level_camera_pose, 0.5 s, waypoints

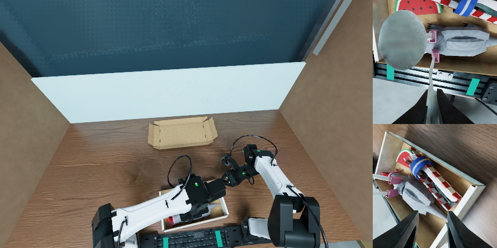R 155 737 265, -69 72 -6, 60 61 53, 29. L 4 695 128, -6 100 -3, 96 7 28, 7. Camera 872, -2 76 65, 100 2 0
R539684316431572494560561553029 L501674282494600497596507528007

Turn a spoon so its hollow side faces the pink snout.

R539684316431572494560561552028 L502678282489599495595512528000
